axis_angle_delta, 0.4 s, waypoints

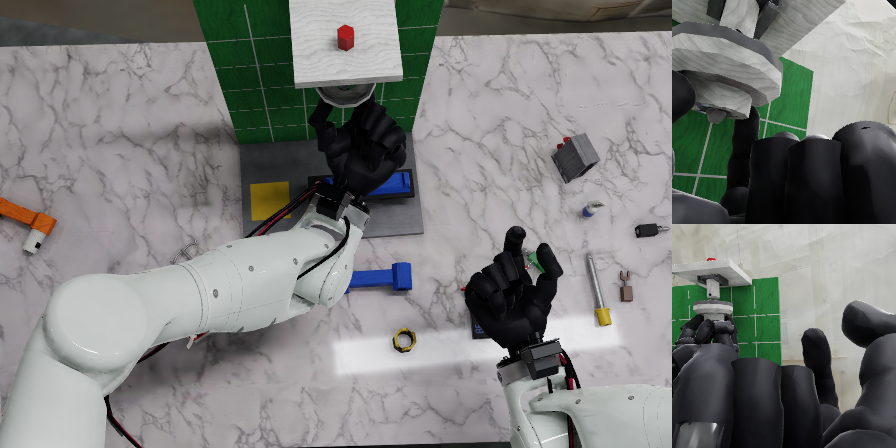R 395 -269 283, 68 -39 63, -67 -67 31, 19, tips -12 -143 194, -2 -162 187, -30 -137 94, -13 -136 82, 2 -128 80. L 585 -46 325, 54 37 76, 57 -82 -1, 36, tips -38 142 188, -25 178 183, -29 139 85, -18 136 76, 1 130 70. Camera 165 -24 1124, 29 0 -96, -2 -100 0

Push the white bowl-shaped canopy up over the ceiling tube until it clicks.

right position: 0.0 0.0 0.0; rotation: 0.25 -0.56 -0.79 0.1; gripper: 2.2; thumb: 0.0 0.0 0.0; index: 0.0 0.0 0.0
left position: 0.0 0.1 2.8; rotation: 0.01 -1.00 0.04 0.2; gripper: 0.0; thumb: 0.0 0.0 0.0; index: 0.0 0.1 0.0
